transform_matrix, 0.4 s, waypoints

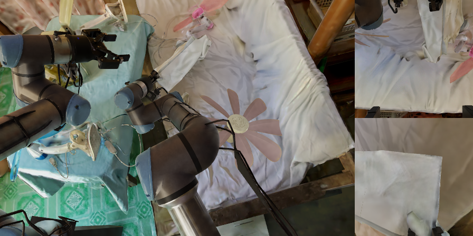R 740 130 6, 72 -19 -67, -51 50 -69, 20. L 608 158 401, 52 -65 -55, 78 62 0, 88. Camera 133 -114 1030, 37 10 -92, 12 -99 -6
right matrix: -0.466 -0.514 0.720 0.740 -0.844 0.504 -0.186 0.130 -0.267 -0.694 -0.668 0.006; gripper: 0.020
left matrix: -0.344 0.781 0.521 0.608 0.433 0.624 -0.651 0.158 -0.833 0.001 -0.553 0.401; gripper: 0.088

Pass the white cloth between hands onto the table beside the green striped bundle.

right matrix: -0.596 -0.505 0.624 0.738 -0.679 0.732 -0.056 0.104 -0.428 -0.458 -0.779 0.094; gripper: 0.000
left matrix: -0.318 0.755 0.574 0.609 0.376 0.656 -0.655 0.148 -0.870 0.007 -0.493 0.393; gripper: 0.087
